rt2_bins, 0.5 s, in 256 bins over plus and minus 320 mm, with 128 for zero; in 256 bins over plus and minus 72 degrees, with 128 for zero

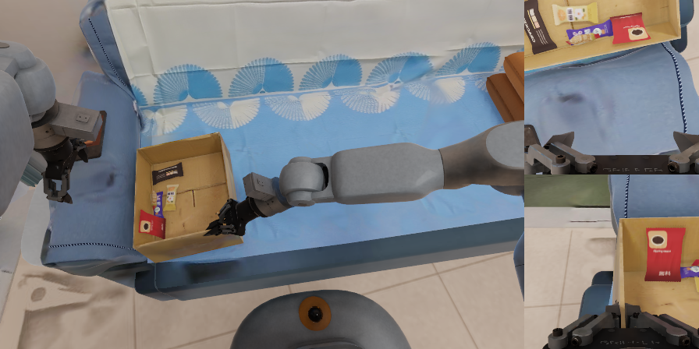R 398 271 133, -9 78 -62, 100 7 -5, 5. L 497 521 286, 3 24 -97, -99 14 0, 101. Camera 156 161 843, 48 -6 -87, -13 -99 0

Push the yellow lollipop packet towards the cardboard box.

0 133 122 120 137 129 128 255 128 128 128 128 128 128 0
